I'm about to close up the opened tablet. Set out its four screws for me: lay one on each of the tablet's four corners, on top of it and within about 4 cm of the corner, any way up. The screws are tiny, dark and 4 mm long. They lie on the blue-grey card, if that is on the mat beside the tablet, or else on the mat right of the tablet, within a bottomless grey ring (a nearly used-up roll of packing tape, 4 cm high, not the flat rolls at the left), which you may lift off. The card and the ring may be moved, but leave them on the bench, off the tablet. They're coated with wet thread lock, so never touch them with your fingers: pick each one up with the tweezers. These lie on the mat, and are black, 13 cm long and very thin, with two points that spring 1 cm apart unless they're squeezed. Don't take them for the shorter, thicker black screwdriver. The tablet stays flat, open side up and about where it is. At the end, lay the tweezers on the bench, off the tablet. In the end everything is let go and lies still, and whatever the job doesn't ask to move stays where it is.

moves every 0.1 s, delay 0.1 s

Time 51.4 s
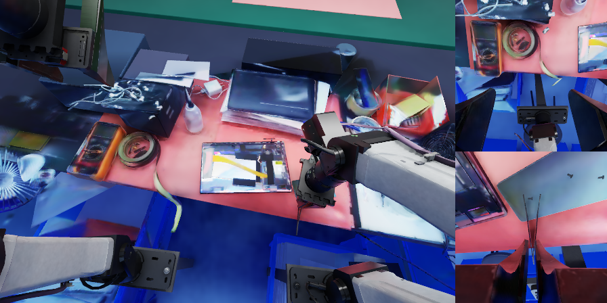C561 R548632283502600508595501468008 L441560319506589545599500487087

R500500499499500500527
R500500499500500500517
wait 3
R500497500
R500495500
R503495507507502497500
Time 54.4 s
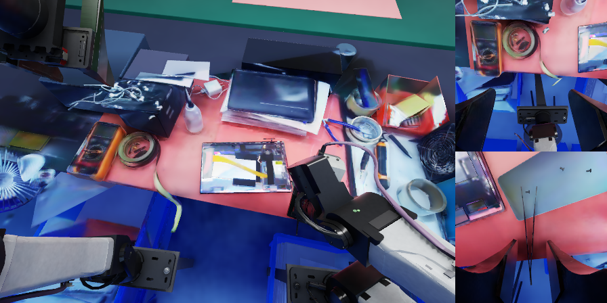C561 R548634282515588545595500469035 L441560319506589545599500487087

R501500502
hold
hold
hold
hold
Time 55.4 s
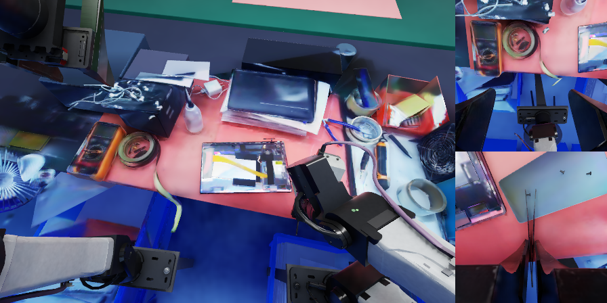C561 R548634282516587546595500468007 L441560319506589545599500487087

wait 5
R501497498
R502494497499500500500
R502489493497499499500
R503485490495499499500
R496485483487494503500
R489485478481490508500
R487484475474490511500
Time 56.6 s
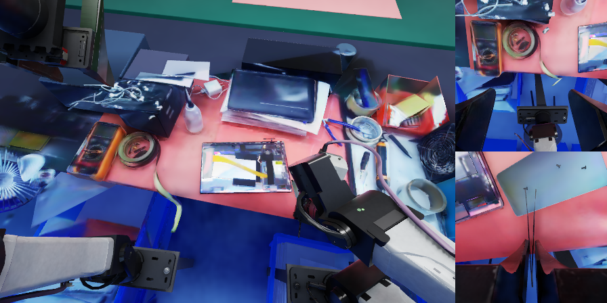C561 R548630280513590541595500470007 L441560319506589545599500487087

R489484472468491511500
R492481480469494511500
R494479487471496510500
R496482499480499508500
R497485510487500506500
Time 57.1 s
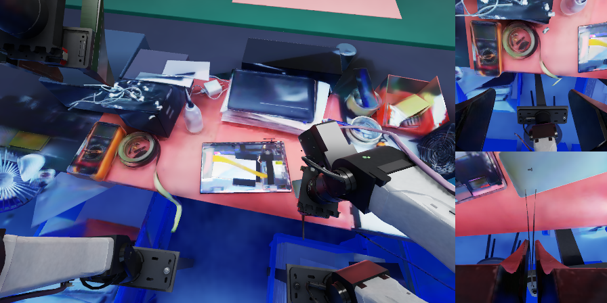C561 R547626279505599515596499471007 L441560319506589545599500487087

R499492510493501504500
R499495508497501503500
R498496501498500502500
R498496499497499502500
R497496499497499502500
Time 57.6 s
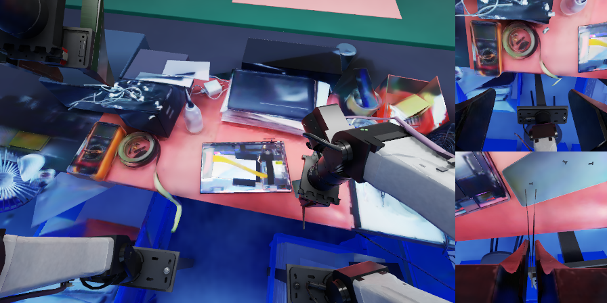C561 R548625282504599510595499468007 L441560319506589545599500487087

R497496499497499503500
R497495499498499503500
R497495499498499503500
R497495499498499503500
R497495499498499503500
R497495499498499502500
R498496498498499502500
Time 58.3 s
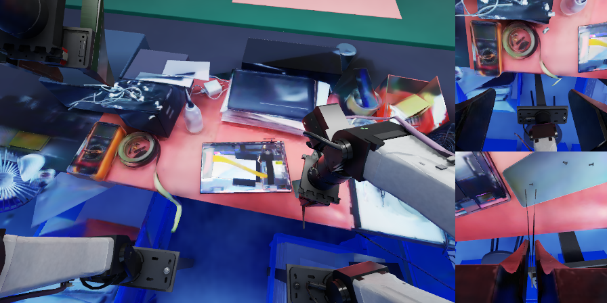C561 R548625283504599509595500468007 L441560319506589545599500487087

R499498496
R500500495
R500500496
hold
hold
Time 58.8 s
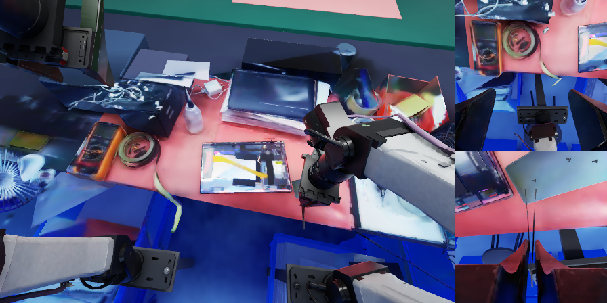C561 R547624282502600507595501469007 L441560319506589545599500487087

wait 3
R501502504501501500500
R503505508502502500500
R503507508502502500500
R501509509
R500509509503501500500
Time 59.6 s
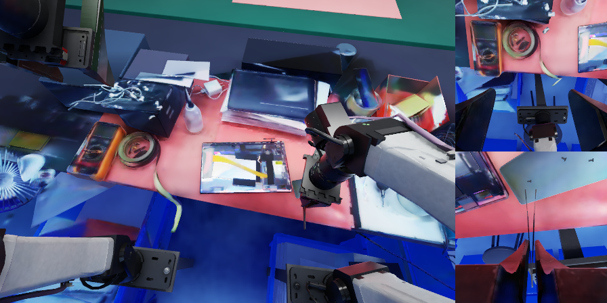C561 R548625282502600506594500467007 L441560319506589545599500487087

R499511508
R500512504501500500500
R501513501500500500500
R501511500
R501509499
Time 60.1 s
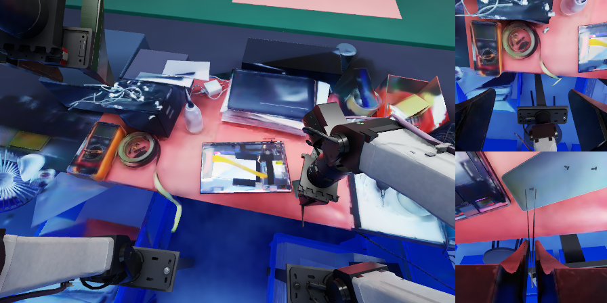C561 R548627283502600505594499467007 L441560319506589545599500487087

R500508500
R500508499
R500508500
R500508499
R500506500
R500503501
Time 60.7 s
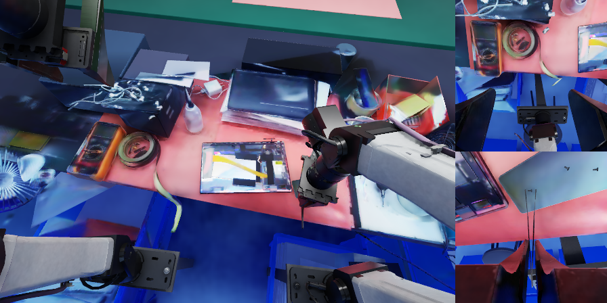C561 R548628283502600505594499467007 L441560319506589545599500487087

R500501502
hold
hold
hold
hold
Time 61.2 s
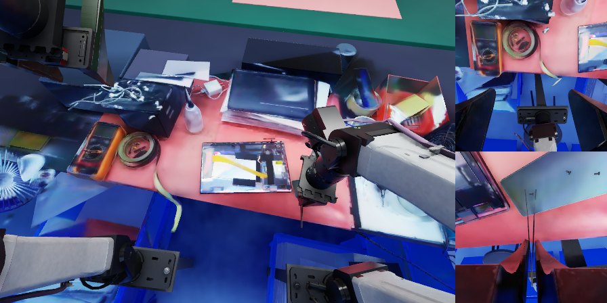C561 R548629284502600506594500467007 L441560319506589545599500487087

R500500499500500500495
R500500499500500500495
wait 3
R500500499500500500508
hold
R501495496498500499500
R501491493497500499500
R500482493498498497500
R499474494498495495500
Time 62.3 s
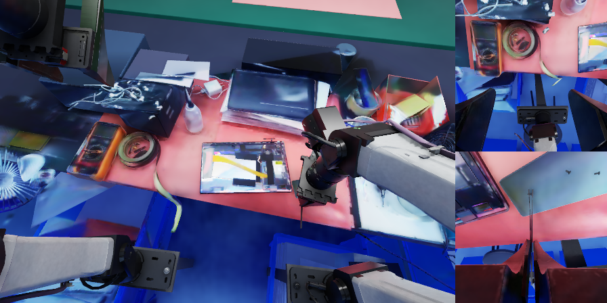C561 R548629282502600505594499467004 L441560319506589545599500487087

R488469518510487495500
R476467544522480496500
R461473559530471498500
R450478569535466500500
R439481569535461502500
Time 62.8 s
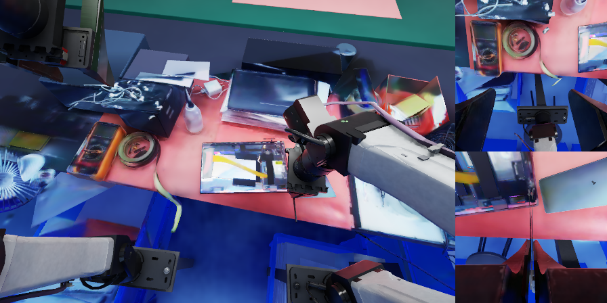C561 R537623291500598522600501495004 L441560319506589545599500487087

R431481567534459503500
R427483561530459505500
R425483556528460506500
R429486549522466507500
R431488542517471508500
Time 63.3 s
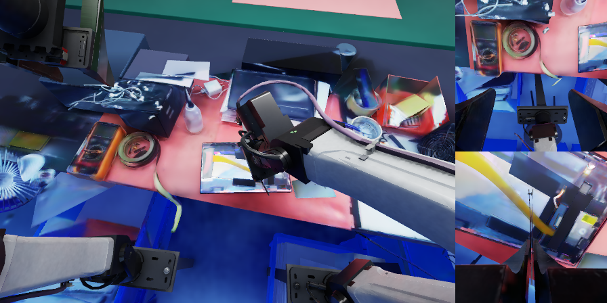C561 R515624306480589541589499545004 L441560319506589545599500487087

R440493536511482507500
R448497530506490506500
R456500525503499504500
R462502521500506502500
R464499521503504504500
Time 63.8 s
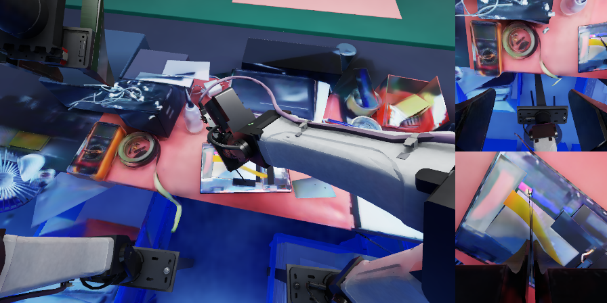C561 R499628313473589538582500557004 L441560319506589545599500487087

R465496522505502505500
R476497518505501504500
R480497517506501504500
R484497514506502504500
R486498512505502504500
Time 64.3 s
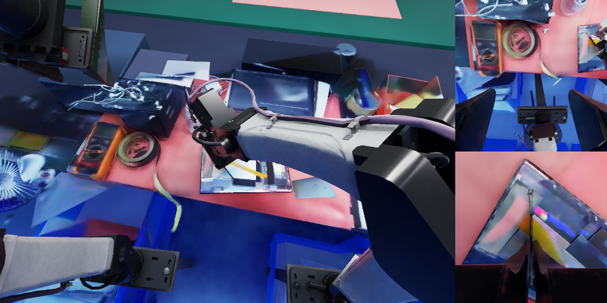C561 R494631315473589537582501557004 L441560319506589545599500487087

R489499509504502502500
R492501506502502501500
R492501505
R492501505
R492501505
R492501505
R492501505
R492500505
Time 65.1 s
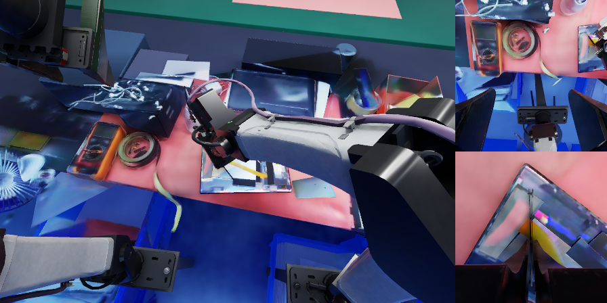C561 R494632316473589538582501557004 L441560319506589545599500487087

R493499506
R493499506
R494499505
R494499505
R494499505
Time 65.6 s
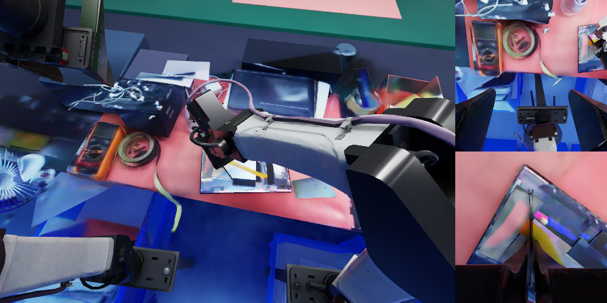C561 R494632316475589538583500555004 L441560319506589545599500487087

R494499505
R494499505
R494499505
R494499505
R494499505
R494499505
R494499505
R497499503501500501514
R500500500500500500505
hold
R503500502
R502500501
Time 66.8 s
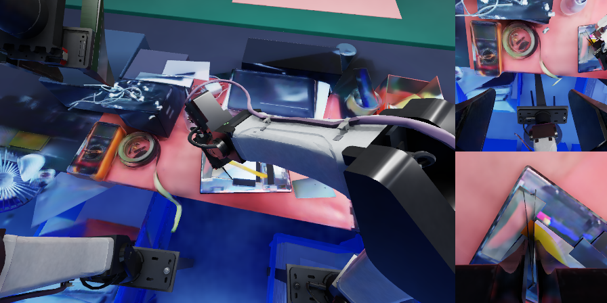C561 R493632316475589539583500555008 L441560319506589545599500487087

R502500501
R502500501
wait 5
R502496498
R502492497499500499500
R506485494498499499500
R510478491497498498500
R519474490498498499500
R528470489501499501500
R546473478498506499500
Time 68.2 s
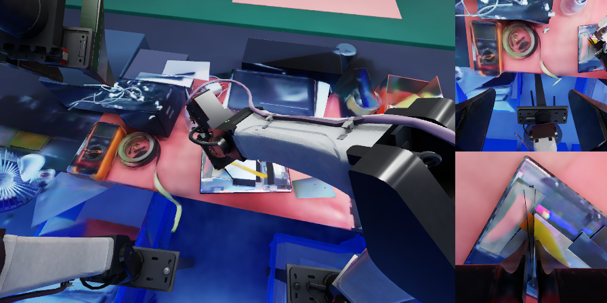C561 R496630315475590537583500556008 L441560319506589545599500487087

R562482463493513495500
R572490450487519491500
R578494442483524489500
R578491439482527490500
R577488439482528490500
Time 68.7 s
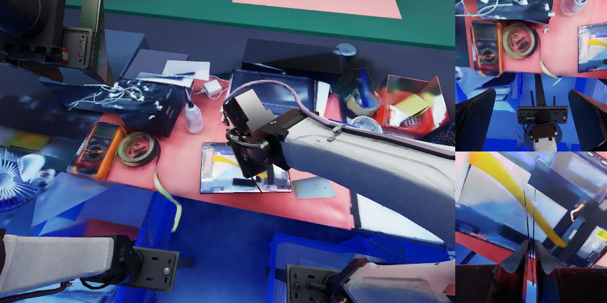C561 R519626301486595530593502537008 L441560319506589545599500487087

R573487442482528492500
R570487444482527493500
R565488449482525495500
R559489452483524497500
R552490460486522499500
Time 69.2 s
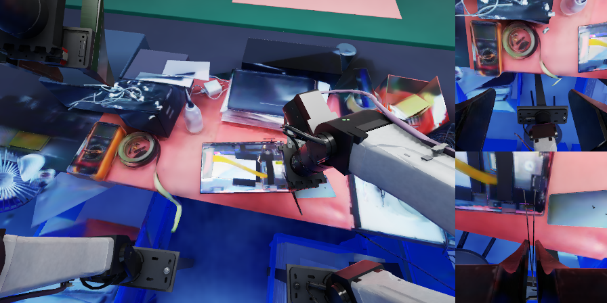C561 R543621291498598519600501504008 L441560319506589545599500487087

R547492465488520500500
R540495474491517501500
R534499481494515501500
R522503487497510500500
R514506490499507500500
